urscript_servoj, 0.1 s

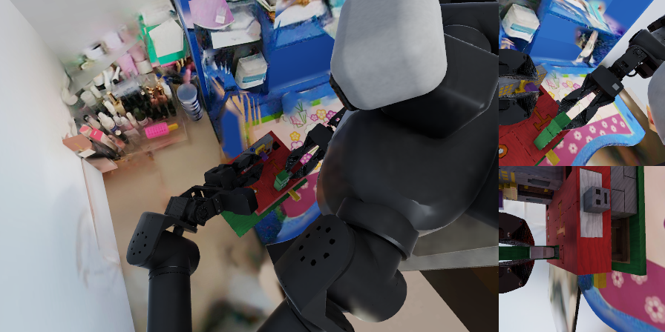R joints 23 -65 43 -141 166 -14 -3, 158 -4 142, 29 82 -50, -94 34 1, 16. L joints -40 70 -70 -117 2 -32 -41, 237 41 233, -22 -84 -50, -59 53 -62, 13. Camera 111 304 1000, 17 -30 -94, -86 -51 0
servoj([0.4020, -1.1335, 0.7537, -2.4592, 2.8952, -0.2463, -0.0468]) # right
rq_move(212) # right
servoj([-0.7014, 1.2170, -1.2136, -2.0479, 0.0361, -0.5655, -0.7135]) # left
rq_move(218) # left

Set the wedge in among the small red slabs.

servoj([0.4047, -1.1304, 0.7572, -2.4673, 2.8999, -0.2624, -0.0327]) # right
rq_move(255) # right
